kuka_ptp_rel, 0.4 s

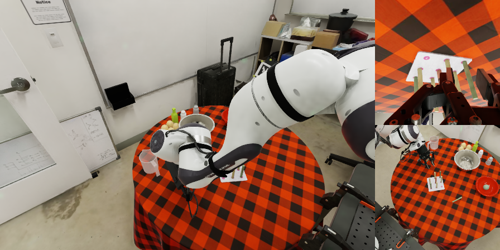R joints 30 59 -11 -80 -27 115 150, 628 116 81, -6 -60 -79, 94 -30 16, 36. Camera 304 512 709, 59 -52 -62, -69 -73 -4

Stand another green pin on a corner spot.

PTP_REL {A1 0.28, A2 -3.59, A3 -2.15, A4 -7.17, A5 7.52, A6 13.80, A7 6.38}
GRIP(36.6)
